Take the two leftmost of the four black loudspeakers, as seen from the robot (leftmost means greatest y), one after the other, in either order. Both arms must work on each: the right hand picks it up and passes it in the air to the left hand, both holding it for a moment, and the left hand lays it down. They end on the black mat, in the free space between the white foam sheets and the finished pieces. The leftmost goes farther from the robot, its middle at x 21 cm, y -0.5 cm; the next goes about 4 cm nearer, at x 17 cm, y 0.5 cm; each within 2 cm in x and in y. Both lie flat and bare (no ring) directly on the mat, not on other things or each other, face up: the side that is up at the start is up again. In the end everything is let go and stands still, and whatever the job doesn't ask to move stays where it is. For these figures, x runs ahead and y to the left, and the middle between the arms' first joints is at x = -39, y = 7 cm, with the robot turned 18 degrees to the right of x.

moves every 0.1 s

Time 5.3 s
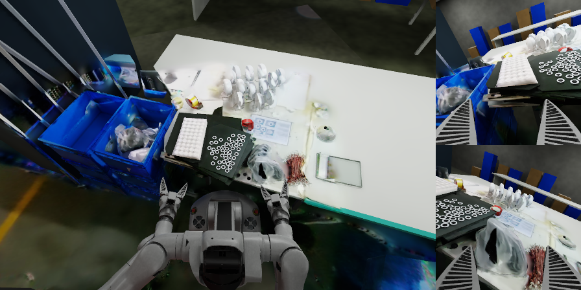C558 R566795375502538593594468510119e538758215 L432794379500537593595530488119e380733238

R490509508497494500460 L512503508503504499460
R480518516494487501460 L524506515506507498460
R484511515496490501460 L520503514505506498460
R484509517496490501460 L521501516506507498465e499519512
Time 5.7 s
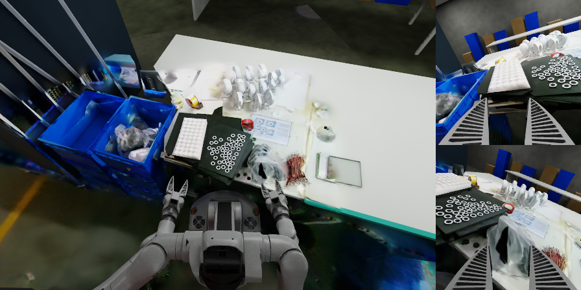C558 R560801379490544589592471525055e545769221 L439796383508532594594528482058e379737243

R479517518494486501467 L527503518507508498473e499524516
R485511516496489500492 L518501515506506499493
R485510517496489500500 L519499517506506499500
R479516519494486501500 L526503518507508498500
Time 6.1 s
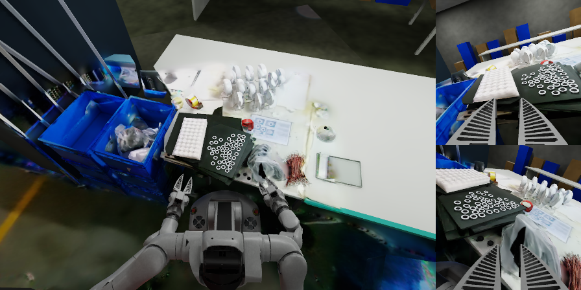C558 R552808384474551582587475543033e556781234 L449799388518525595593527476040e378745249

R486510516496490500500 L519500516506506498500
R487509517496490500500 L519499516506506498500
R480516518494487500500 L526503518507508498500
R487511516496490500500 L518500516506506499500
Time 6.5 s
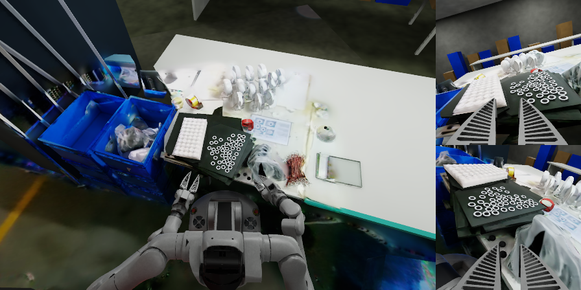C558 R546814390462557573580480557033e568789249 L457801393527517595592526469040e379753257

R485510517496489500500 L518498518507506499500
R480517518494486501500 L526502518507508498500
R487511516496490500500 L517499516506506499500
R487510517496490500500 L517497518507506498500
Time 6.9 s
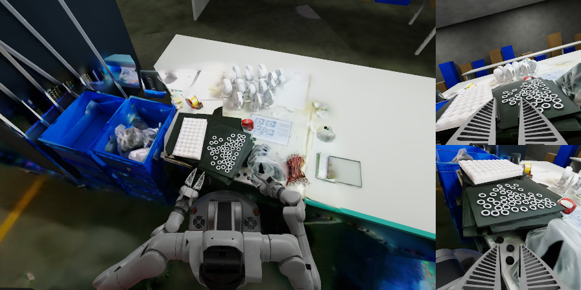C558 R540820395450561562570486570033e577792264 L466803398536510593589526462040e380760264

R479516518494486500500 L526503518507508497500
R488510517496490499500 L517499517506505498500
R490506518497490500500 L515496517506504499500
R484510515496489501500 L520500514506506498500
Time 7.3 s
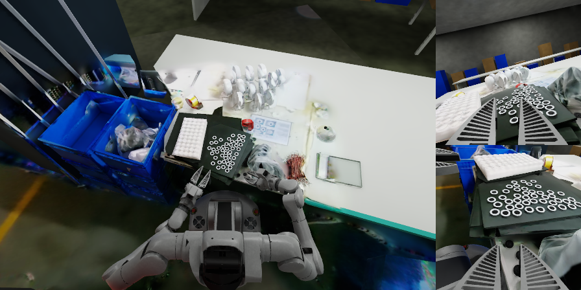C558 R533826400441565548558493581033e583792279 L474805403544503590586526457040e384768270

R487510517496490500500e520491538 L518500516506506498500
R493503512498494500500e520490524 L509497512504503499500
R500503512500496499500 L508497509503502499500
R495505509499495499500 L511500506503503499500
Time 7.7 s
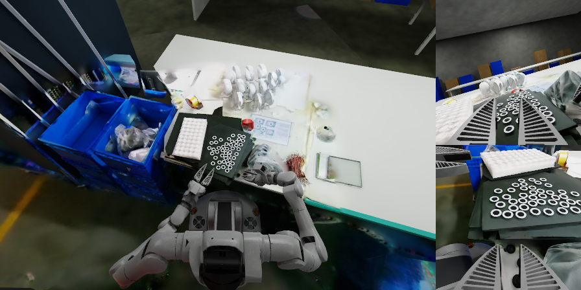C558 R529830404437566540551496586033e588789289 L479806406549498587584527453040e387773275

R493505508498494500500 L510500507503503499500
R495501509499495500500e512491519 L508499507503503499500
R496501507499496500500e513490515 L507499506503502499500
R501501507 L506499505
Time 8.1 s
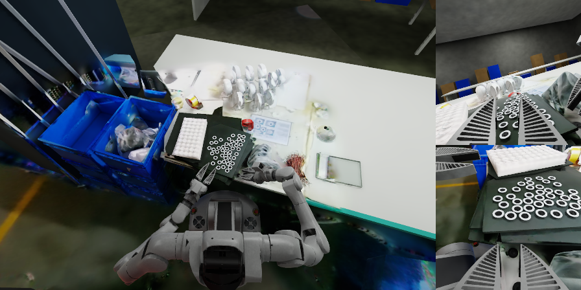C558 R527831406434567534545499589033e591787295 L482806408551494586583527452040e389776278

R500501506500498500500 L505499504501502500500
R497501505499497500500 L505499503
R497501504e509492511 L505499503502502499500
R497500505500498500500e510491510 L505500502
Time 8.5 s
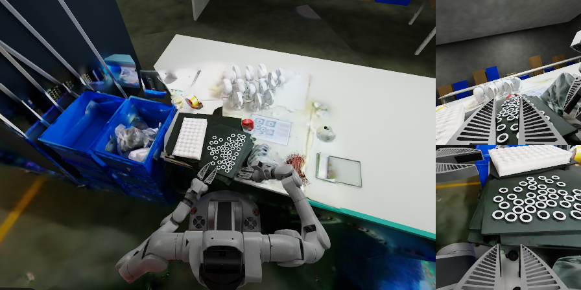C558 R525833407433567531542501591033e593786298 L484807409553493584582527450040e390777279

R502501505 L503499502
R502499504 L502498501
R500498502
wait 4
R500502500
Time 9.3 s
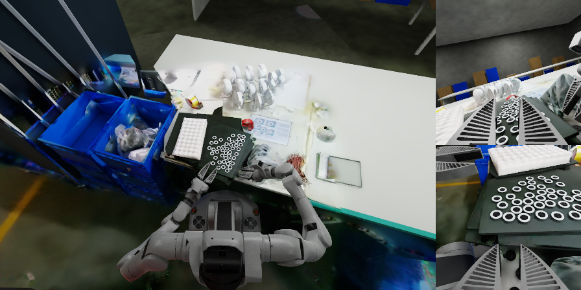C558 R525832408433567531542500591033e594784300 L484806410554492584582527450040e391777280

R499504501
R499506501
R498506501
R498506502e503498501
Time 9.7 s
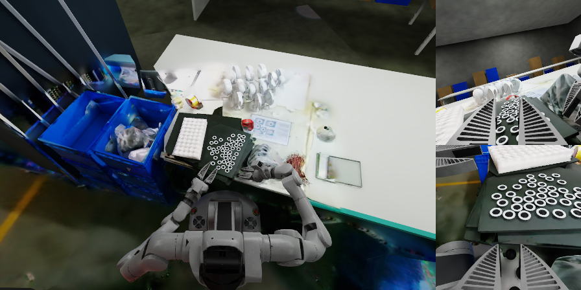C558 R525834408433568530542500591033e594785300 L484806410554492584582527450040e391777280

R497506502e503497502
R501505502
R500505502
R499506501
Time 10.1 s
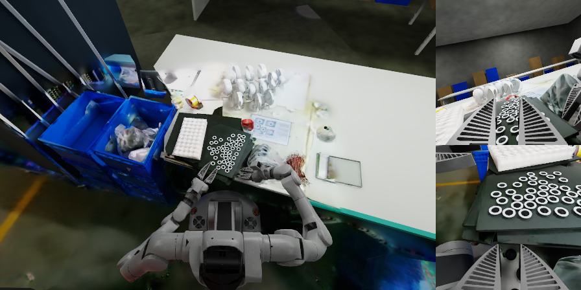C558 R524837409433567530542500591033e594784300 L484806410554492584582527450040e391777280

R499505502
R498505502
R497505502
R497506502
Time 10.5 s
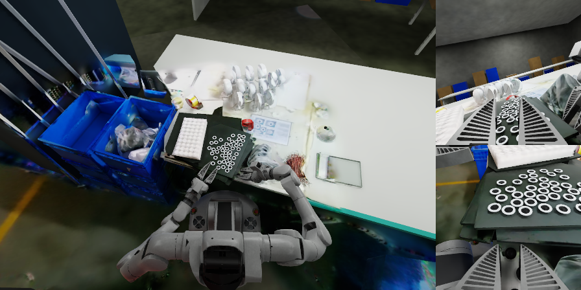C558 R524839409433568530542500591033e594784300 L484806410554492584582527450040e391777280

R497505502
R497504502
R497504502
R497505502
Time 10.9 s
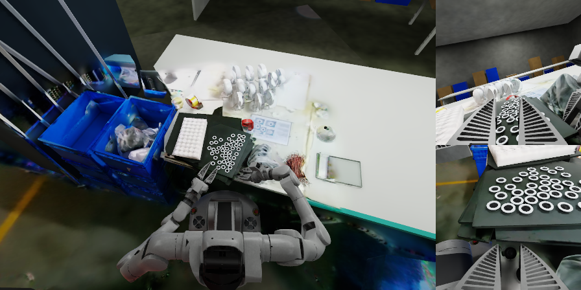C558 R524841409433568530542500591033e593785300 L484806410554492584582527450040e391777280

R496506502
R496506502
R497503501
R498502501
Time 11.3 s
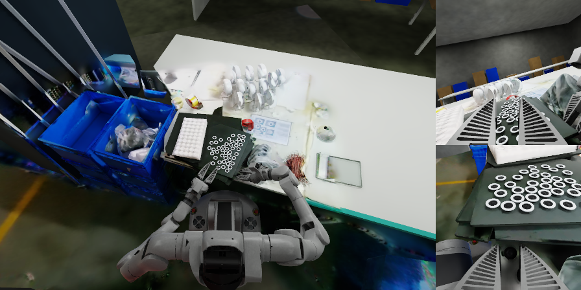C558 R523843410433567530542500591033e592785300 L484806410554492584582527450040e391777280

R498503501
R497503501
R497502501
R498502501
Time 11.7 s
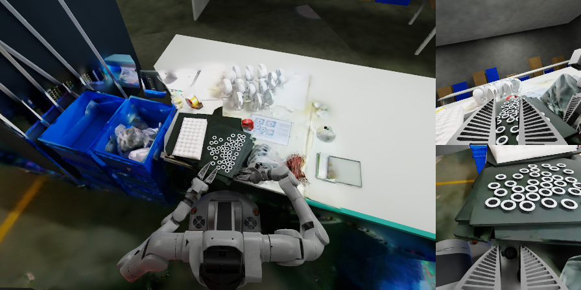C558 R522844410433567530542500591033e592786300 L484806410554492584582527450040e391777280

R498502501
R498502501
R498501501
R498501501
R498502501
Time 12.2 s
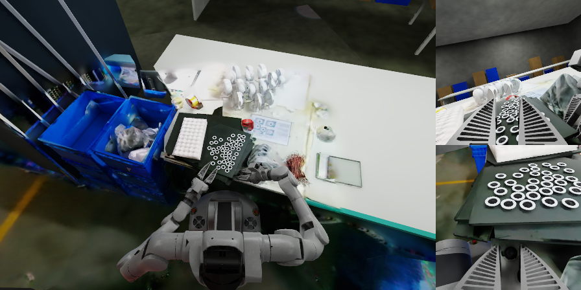C558 R522844410433567530542500591033e592786300 L485806410554492584582527450040e391777280

R498502501
R498502501
R499501501
R500500500
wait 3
R500500500500500500495
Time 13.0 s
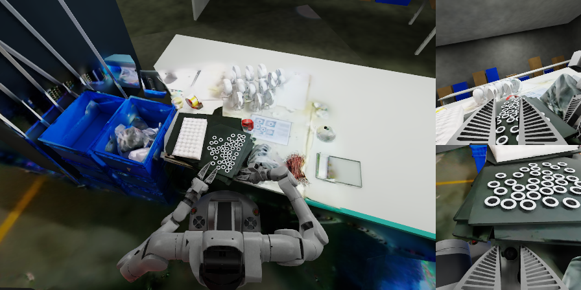C558 R522845410433567531542500591032e591786300 L485806410554492584582527450040e391777280

R500500500500500500495
R500500500500500500494
R500500500500500500494
R500500500500500500494
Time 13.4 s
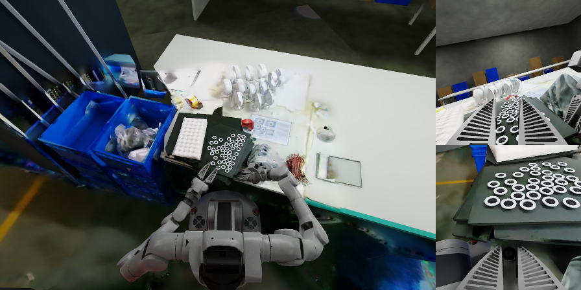C558 R522845410433567531542500591023e591786300 L485806410554492584582527450040e391777280

R500500500500500500494
R500500500500500500494
R500500500500500500495
R500500500500500500495
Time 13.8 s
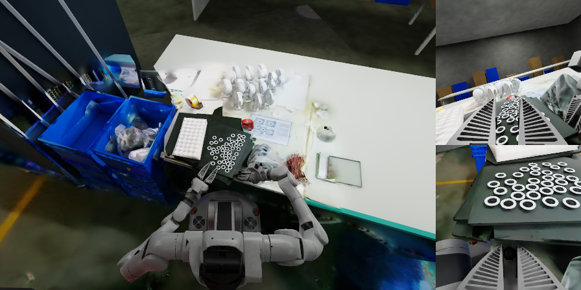C558 R522845410433567531542500591022e591786300 L485806410554492584582527450040e391777280

R502493498500500500507
R505486497
R510478494
R513472493
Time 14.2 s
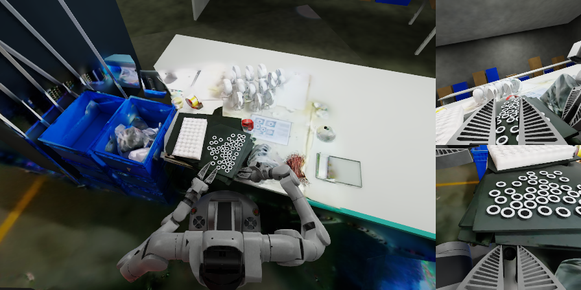C558 R524837410432567531542499591022e593785300 L485806410554492584582527450040e391777280

R502461494497501505500
R490453496496502510500
R472456502496502512500
R456461506496502513500
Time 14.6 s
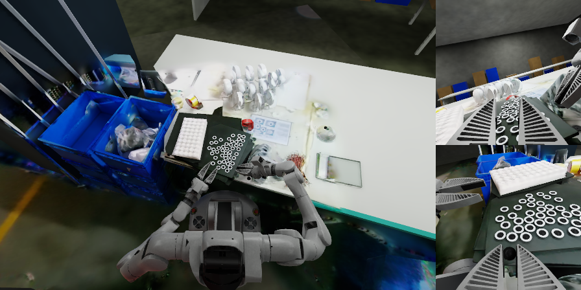C558 R518820409425559530543509590022e592784303 L485806410554492584582527450040e391777280

R449462510496502513500
R448462510496502513500
R448462510497502513500
R447462509497502514500
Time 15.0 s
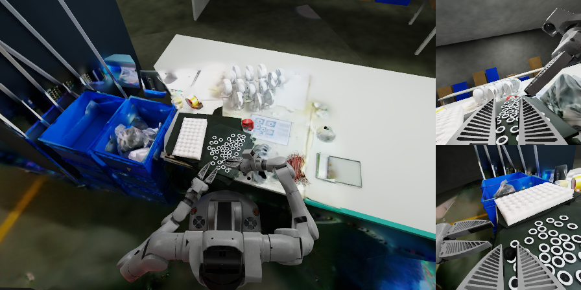C558 R498807414417546531544521587022e582788310 L485806410554492584582527450040e391777280

R460472506498501509500
R474482504499500503500
R488491502
R495495501
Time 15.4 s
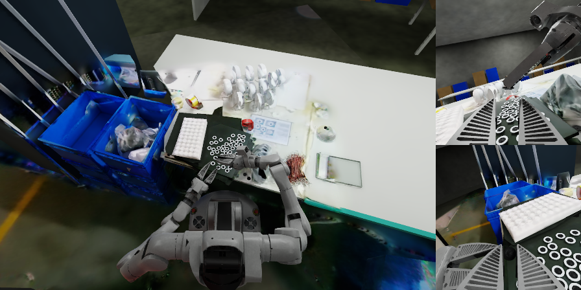C558 R489800415415542531543524587022e575788314 L485806410554492584582527450040e391777280

R498499500
hold
hold
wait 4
L507493509
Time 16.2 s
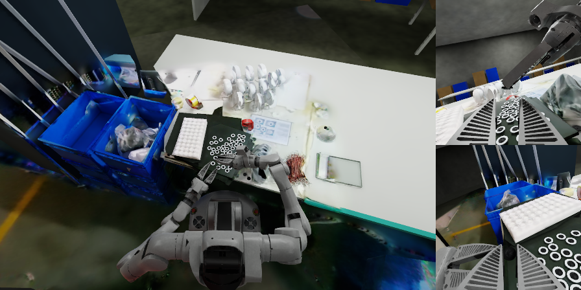C558 R489800415415542530543524587022e575788314 L485806410554492584582527450040e391777280

L515485519
L515484519
L510488515
L504495508
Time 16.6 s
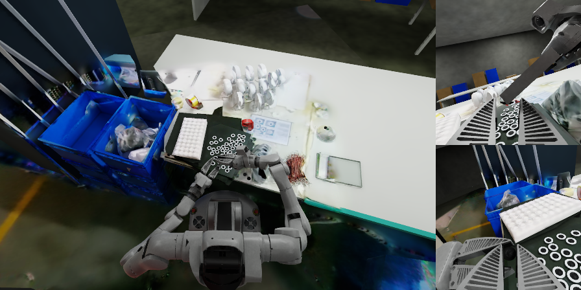C558 R489800415415542530543524587022e575788314 L490801416554492584582528450040e393779284

L501499503
L500501501499500500495
L500501501499500500495
L500501500500500500494
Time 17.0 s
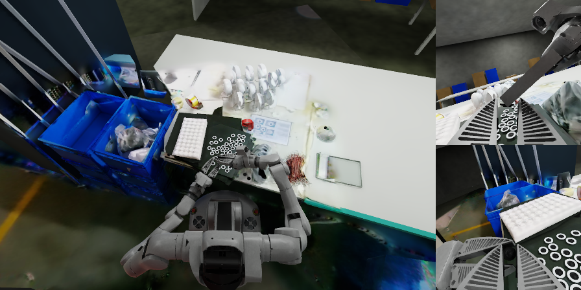C558 R489800415415542530543524587022e575788314 L490801416554492584582528450034e393779284

L499501501500500500494
L500501500500500500494
L500499500500500500494
L500499500500500500494
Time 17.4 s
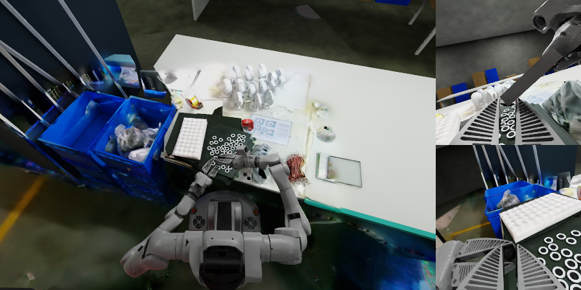C558 R489800415415542530543524587022e575788314 L490801416554492584582528450026e393779284

L500500500500500500494
L500501500500500500494
L500500500500500500494
L500500500500500500495
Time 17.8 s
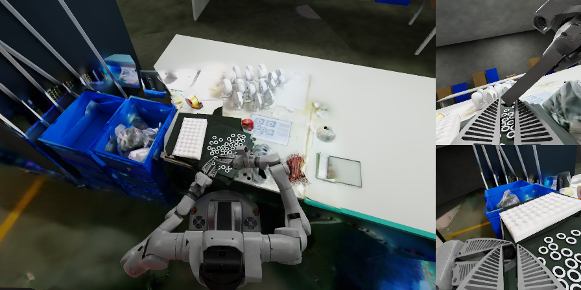C558 R489800415415542530543525587022e575788314 L490801416554492584582528450023e393779284

L500500500500500500495
L500500500500500500507
hold
hold
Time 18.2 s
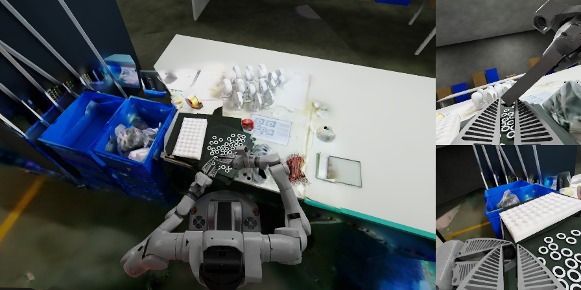C558 R489800415415542530543525587022e575788314 L490801416554492584582528450023e393779284

hold
R500500500500500500514
R500500500500500500513
R500500500500500500508
hold
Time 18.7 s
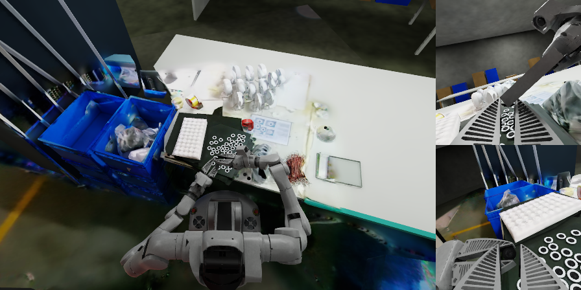C558 R489800415415542530543525587033e575788314 L490801416554492584582527450023e393779284

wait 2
R503494500
R506489500
R513485501
R519485501
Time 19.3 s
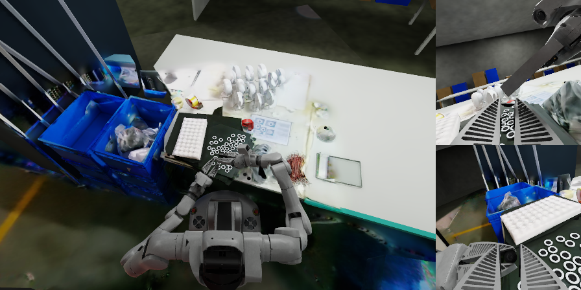C558 R491796415414542530543525587033e576787316 L490801416554492584582527450023e393780284

R515491501
R508498501
R504500500
R503501500
R503501500
R503501500
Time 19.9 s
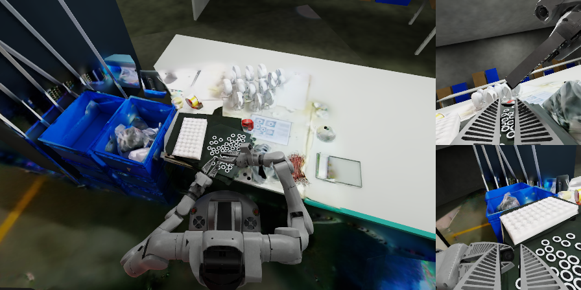C558 R493794415414542530543525587033e578786316 L490801416554492584582527450023e393780284

R503500500
hold
hold
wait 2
L488516513494498499500e503503501
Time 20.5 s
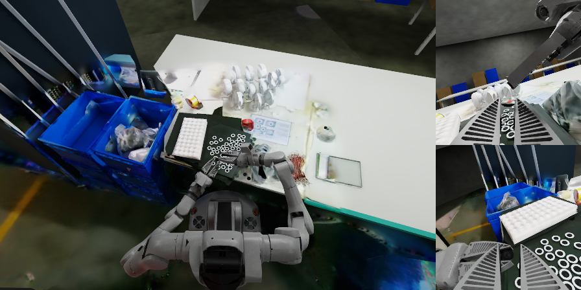C558 R494794415415542530543525587033e578786316 L489802417554493584582526450023e394780284

L463549538482495494500e511510503
L446572551474493488500e518515506
L458559537478494487500e517513507
L483527515490497493500e509507504
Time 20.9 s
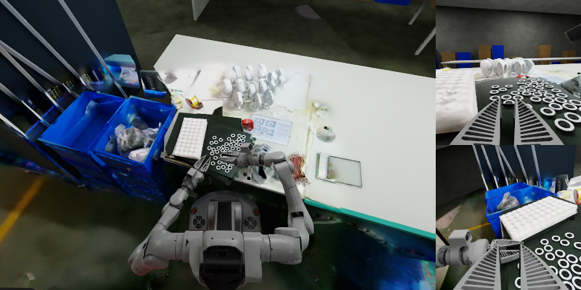C558 R494794415415542530543525587033e578786316 L473823432547510587588502452023e398784286

L497506504497499498500
hold
hold
hold
